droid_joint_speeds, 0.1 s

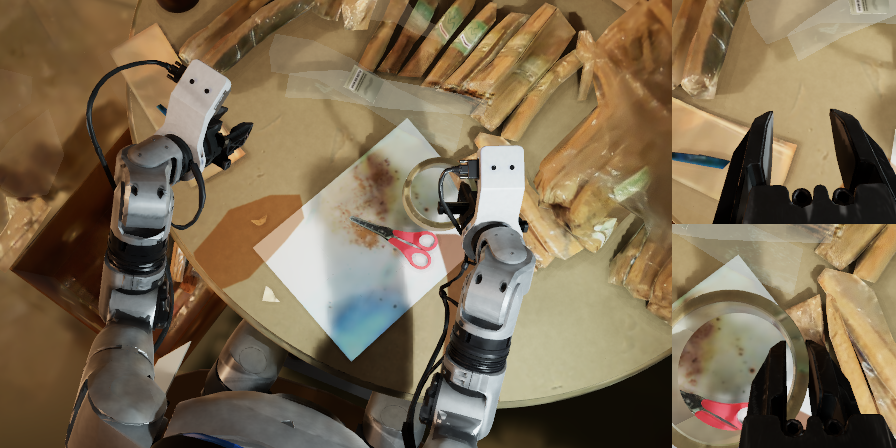R joints -38 -7 -1 2 -11 74 32, 391 -108 94, 65 29 -70, 38 -93 -3, 13. L joints -30 29 11 -14 7 86 -42, 360 211 116, 72 -19 -67, -19 -98 7, 37. Camera 148 -12 858, 17 7 -98, 36 -93 0

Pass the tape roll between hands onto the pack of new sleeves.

[-0.86, 0.54, -0.08, 1.49, 0.04, -0.69, -0.40, 1.00, -0.63, -0.40, -0.41, 0.71, -0.02, -0.28, 0.09, 0.57]
